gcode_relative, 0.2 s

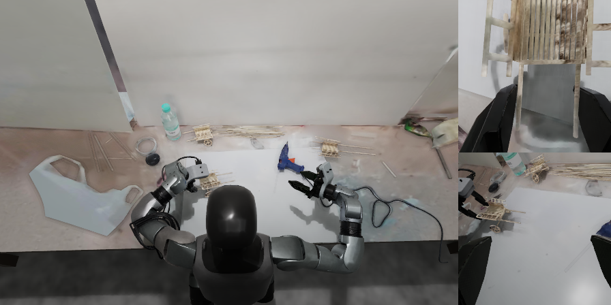R 260 -224 189, 55 76 -35, 59 -65 -47, 81. L 280 146 61, 8 -29 -95, -96 -29 1, 46. Camera -116 26 1069, 47 -1 -88, 1 -100 2

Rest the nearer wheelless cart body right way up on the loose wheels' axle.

T1 G91 G1 X0.0 Y0.0 Z0.0 A0.0 B0.0 C0.0 S81.4
T2 G91 G1 X-0.3 Y-0.8 Z-2.8 A0.0 B0.0 C0.0 S34.9
